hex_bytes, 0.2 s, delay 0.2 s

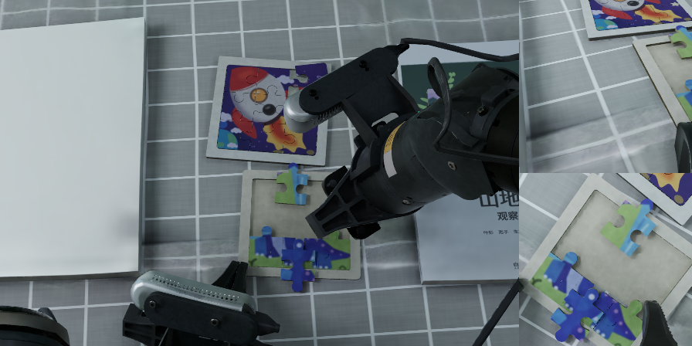R 75 659 296, -20 95 24, 83 4 55, 34. L -30 698 235, 23 42 88, 96 1 -26, 0. Camera 711, -1 90 43, 100 2 0

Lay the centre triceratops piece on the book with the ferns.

7ED79980E7A87F38DDA54800800800800800800FFF
